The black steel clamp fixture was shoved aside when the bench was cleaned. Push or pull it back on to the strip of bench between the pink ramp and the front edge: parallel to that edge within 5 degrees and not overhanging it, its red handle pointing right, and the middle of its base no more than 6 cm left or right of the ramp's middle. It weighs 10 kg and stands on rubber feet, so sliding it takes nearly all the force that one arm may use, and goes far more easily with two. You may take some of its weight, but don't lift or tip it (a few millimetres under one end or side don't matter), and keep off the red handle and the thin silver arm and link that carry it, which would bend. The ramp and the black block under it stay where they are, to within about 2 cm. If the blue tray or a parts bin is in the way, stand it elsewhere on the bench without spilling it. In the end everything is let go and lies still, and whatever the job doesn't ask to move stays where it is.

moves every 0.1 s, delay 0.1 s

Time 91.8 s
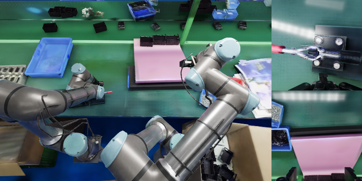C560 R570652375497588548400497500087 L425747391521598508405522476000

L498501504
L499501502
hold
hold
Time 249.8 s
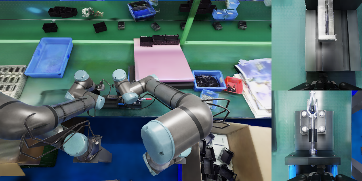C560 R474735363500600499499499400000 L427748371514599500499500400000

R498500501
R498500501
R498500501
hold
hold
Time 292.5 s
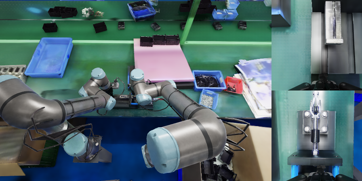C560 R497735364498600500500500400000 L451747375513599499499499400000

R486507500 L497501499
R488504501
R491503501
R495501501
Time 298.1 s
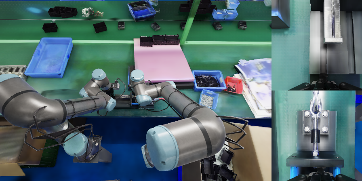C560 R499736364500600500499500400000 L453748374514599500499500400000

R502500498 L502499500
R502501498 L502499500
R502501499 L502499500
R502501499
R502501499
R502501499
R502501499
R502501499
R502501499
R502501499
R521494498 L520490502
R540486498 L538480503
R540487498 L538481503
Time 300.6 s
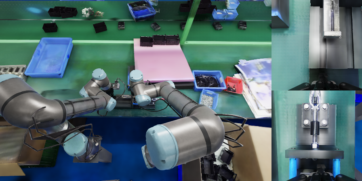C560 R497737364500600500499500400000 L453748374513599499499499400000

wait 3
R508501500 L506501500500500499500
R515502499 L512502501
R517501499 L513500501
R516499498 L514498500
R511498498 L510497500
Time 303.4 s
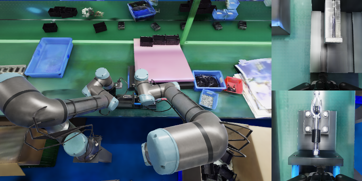C560 R503735364498600500500500400000 L457747375512599499500499400000

R494503501 L498502499
R495503501 L498501499
R497502500
R498501500
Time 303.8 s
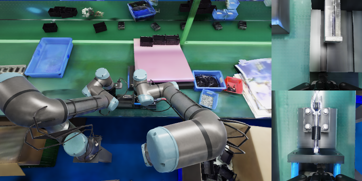C560 R502736364499600500500500400000 L457748374512599499500499400000

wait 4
R504502499500501499500 L503502500501501498500
R507505497499501498500 L506504499501501497500
R509504497 L508502499501501497500
R510502496 L509500498
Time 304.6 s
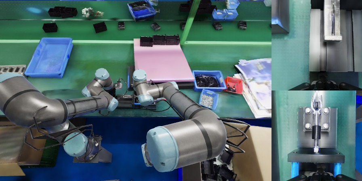C560 R502736364499600500499500400000 L457748374512599499499499400000

R508501497 L507499499
R506500498 L505499499
R504500498 L503499499
R502500498 L503499500
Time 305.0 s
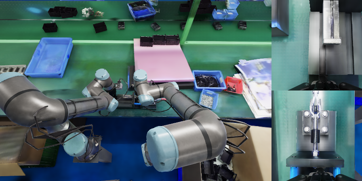C560 R503737364500600500499500400000 L458748374514599499499500400000

R502500498 L503499500
R502500498 L503499500
R502500499 L503499500
R502501499 L503499500
R502501499 L503499500
R502501499 L503499500
R502501499 L503499500
R502501499 L503499500
R502501499 L503499500
R521493499 L521489501
R540485498 L539478502
R540486498 L539478502
R500500500 L500500500500500500500
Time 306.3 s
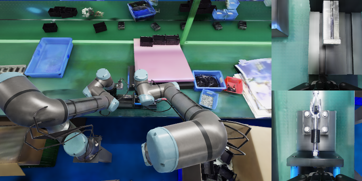C560 R504736364500600500499500400000 L458748374512599499499499400000

hold
R498503500 L505499500
R497504500 L506498500
R492505500 L504498500
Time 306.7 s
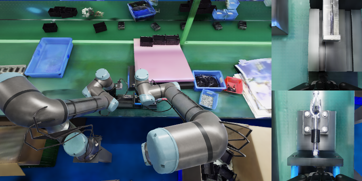C560 R504736364499600500499500400000 L457748374512599499499499400000

R494504500 L502499500
R495503500
R497501500
hold
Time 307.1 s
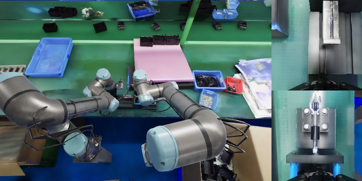C560 R503737364500600500499500400000 L459747374512599499499499400000

hold
hold
hold
hold
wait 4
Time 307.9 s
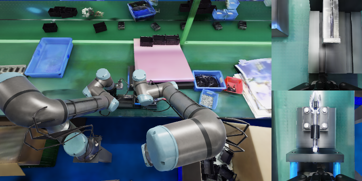C560 R502737364500600500499500400000 L458747374512599499499499400000

R503502499 L500502500500500499500
R505504498500500501500 L500505500501501498500
R506502498 L501503500
R507500498 L503501500
R505499499 L503500500
R503499499 L502499500
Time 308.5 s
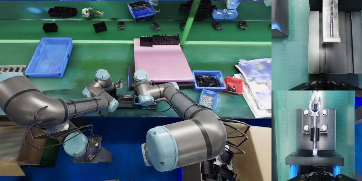C560 R504737364500600500499500400000 L458748374514599500499500400000

R502500499
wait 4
L502499499
R502500499 L502499500
L502499500
L502499500
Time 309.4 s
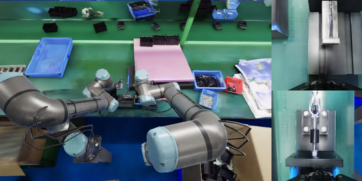C560 R504737364499600500499500400000 L459748374514599500498500400000

L502499500
hold
L502499500
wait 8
R521494500 L520490502
R540488500 L538480503
R539488500 L538480503
R500500500500500500500 L500500500500500500500
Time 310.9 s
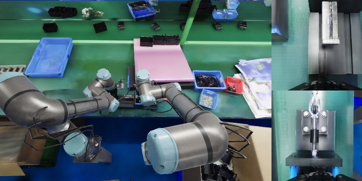C560 R505736363499600499499499400000 L460747374513599499498500400000

R500500500 L500500500
R497503499 L498501500
R491504499 L496502500
R491503500 L492504500
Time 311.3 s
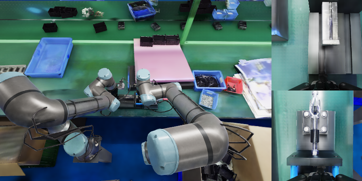C560 R506735363499600499499499400000 L461747374512599499499499400000

R492502500 L492504500
R494501501 L493504500
R496500502 L495503500
R497499502 L497502500
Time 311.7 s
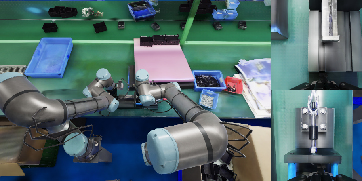C560 R505736363499600499499499400000 L459747374513599500498500400000

R498499502 L498502500
R498499502 L498501500
L499501500
hold
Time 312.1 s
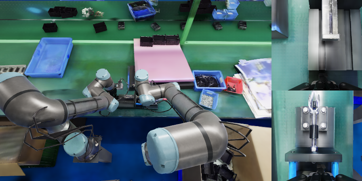C560 R504736363499600499499499400000 L459748374513599500498500400000

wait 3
R507503499500500498500 L506502500
R514507499 L511504501500500499500
R515505499 L513502501
R515503498 L513499501
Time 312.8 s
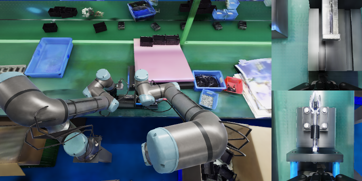C560 R505736364499600500499500400000 L459748374513599499499500400000

R511501498 L510498501
R507500499 L507498501
R507500499 L506498500
R507500499 L506497500
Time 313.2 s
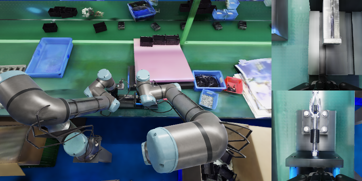C560 R506737363499600500499500400000 L461749374513599499499499400000

R506500499 L506498500
R506501499 L505498500
R506501499 L505498500
R506501499 L505498501
R506501499 L505498501
R506501499 L505497501
R506501499 L505497501
R506501499 L505497501
R506501499 L505498501
R525493499 L523488502
R544485499 L541478503
R544485499 L541478503
R500500500500500500500 L500500500500500500500
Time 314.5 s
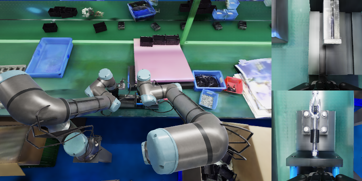C560 R508736364500600499499499400000 L462748374513599499499499400000

R500500500 L500500500
R509499499 L499501500
R510498499 L498501500
R507499498 L494503500
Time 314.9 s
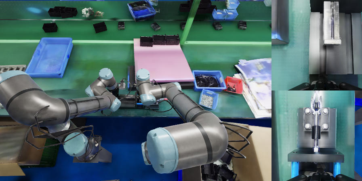C560 R507735364500600500499500400000 L462747374512599499499499400000

R504500498 L494503500
R502500498 L495502500
R502501498 L497501500
R501501499
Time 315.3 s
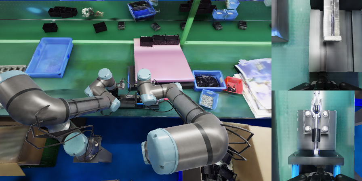C560 R508735364499600500499500400000 L461748374513599499499499400000

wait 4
R498502499 L503501499501500498500
R497504498500501499500 L507503499
R499506498 L506503499
R500507499 L506503499
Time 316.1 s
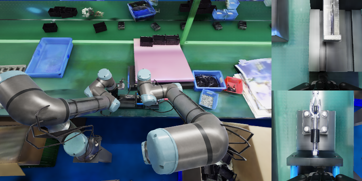C560 R508736364500600499499499400000 L461748374513599499499500400000

R503504500 L505500499
R504501500 L505498500
R504499500 L504498500
R503499501 L504498500
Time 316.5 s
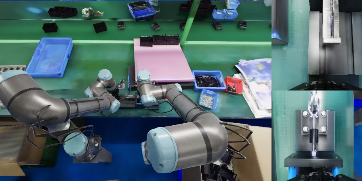C560 R508737363500600499499499400000 L462748374514599500499500400000

R503499501 L504498500
R503499501 L504498500
R503499501 L503498500
R503499501 L503498500
R503499501 L503498500
R503499501 L503498500
R503499501 L503498500
R503499501 L504498501
R503499501 L503498501
R503499501 L503498501
R503499501 L503498501
R522493500 L522488502
R541487500 L540479503
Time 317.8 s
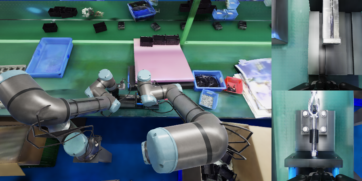C560 R508737363499600499499499400000 L462748374513599500499500400000

R541487500 L539479503
R500500500500500500500 L500500500
R500500500500500500500 L500500500
R497502500 L497501500
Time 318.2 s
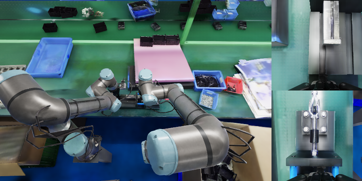C560 R510735363499600499499499400000 L464748374513599499499499400000

R494503500 L495502500
R495502500 L490504500
R496500501 L492503500
R498500501 L494502500
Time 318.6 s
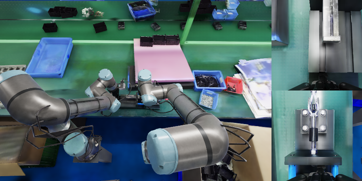C560 R509736363500600499499499400000 L463748374514599500499500400000

R498499501 L496501500
R499499502 L498501500
hold
hold
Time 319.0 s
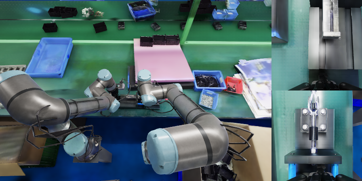C560 R509736363500600499499499400000 L462748374514599500499500400000

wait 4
R503503499 L505501500
R506506499 L510501501
R507504499 L512499501
R508503498 L512497501
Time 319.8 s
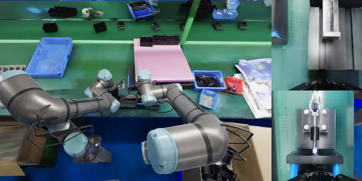C560 R509736364500600500499500400000 L462749374514599500499500400000

R506501498 L509497501
R504500498 L505497500
R503500499 L503498500
R503500499 L503498500
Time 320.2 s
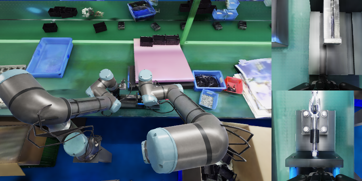C560 R510737363500600499499499400000 L464748374514599500499500400000

R503500499 L503498500
R503500499 L503498500
R503500499 L503498500
R503500499 L503498500
R503500499 L503498500
R503500499 L503498500
R503500499 L503498500
R503501499 L503498500
R503501499 L503498500
R522493499 L521488502
R541485498 L539479503
R541485498 L539479503
R500500500500500500500 L500500500500500500500
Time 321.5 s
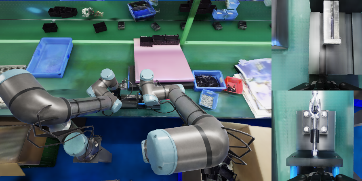C560 R511736363499600499499499400000 L466748374513599499499499400000

R500500500 L500500500
R504498501 L499500500
R505498500 L498500500
R503499499 L494503500
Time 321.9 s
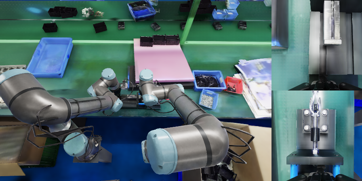C560 R511736364499600500499500400000 L466748374512599499500499400000

R502500499 L494503500
L494503500
L496502500
L498501500
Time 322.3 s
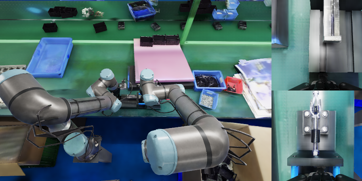C560 R511735364499600500499500400000 L464748374513599499499499400000

hold
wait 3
R499504499500500499500 L504500500
R499507499500500498500 L507501501500500499500
R501506499 L509499501
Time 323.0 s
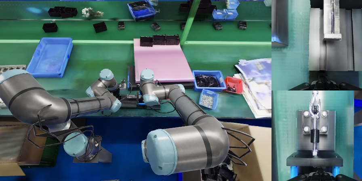C560 R511736363499600499499499400000 L464748374513599499499499400000

R503503499 L510497501
R503501500 L508497501
R502500500 L505497500
R502500500 L503498500
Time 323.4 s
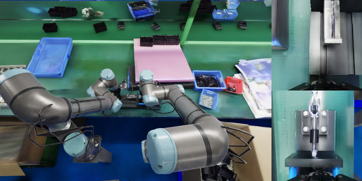C560 R511737363499600500499500400000 L466748374514599499499499400000

R502500500 L503498500
R502500500 L503498500
R502500500 L503498500
R502500500 L503498500
R502500500 L503498500
R502500500 L503498500
R502500500 L503498500
R502500500 L503498500
R502500500 L503498500
R502500500 L503498500
R521493500 L522488502
R540485500 L540478503
R540486500 L539478503
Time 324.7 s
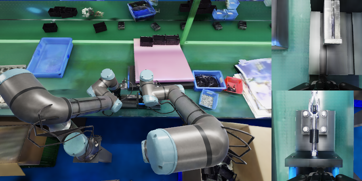C560 R512736363499600499499499400000 L466748374513599499500499400000

R500500500500500500500 L500500500500500500500
R500500500
R503498501 L499500500
R503499501 L498501500
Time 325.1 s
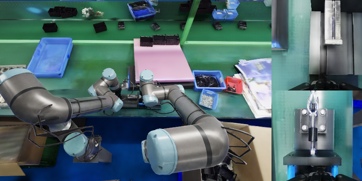C560 R512737363499600499499499400000 L466748374511599498500498400000

L494503500
L494503500
L494503500
L496502500
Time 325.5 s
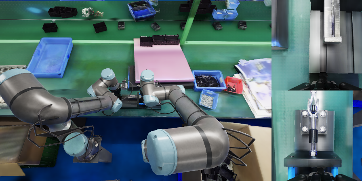C560 R512736363499600499499499400000 L466748374513599499500499400000

L498501500
hold
hold
hold
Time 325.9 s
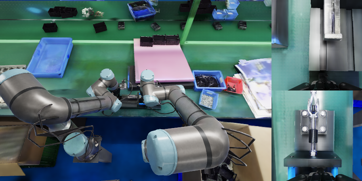C560 R512736363499600499499499400000 L465748374513599499500499400000

hold
R499502501500500499500 L504500500
R499504502 L507501501501501499500
R501502502 L509499501
R502499502 L510497501
R502498502 L507497501
R502498501 L505497500
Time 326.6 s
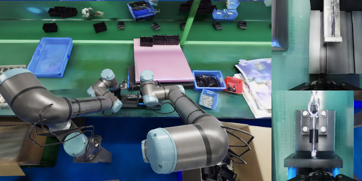C560 R512737363500600499499499400000 L466748374514599499499499400000

R502498501 L503498500
R502498501 L503498500
R502498501 L503498500
R502498501 L503498500
R502499501 L503498500
R502499501 L503498500
R502499501 L503498500
R502499501 L503498500
R502499501 L503498500
R502499501 L503498500
R502499501 L503498500
R521492501 L521488502
R540486501 L539478503
R540486501 L539479503
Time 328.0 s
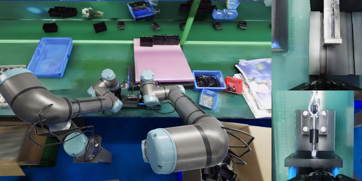C560 R513736363499600499500499400000 L467748374513599499499499400000

R535489500 L534481503
R500500500 L500500500500500500500
R500500500
R494503499 L498501500
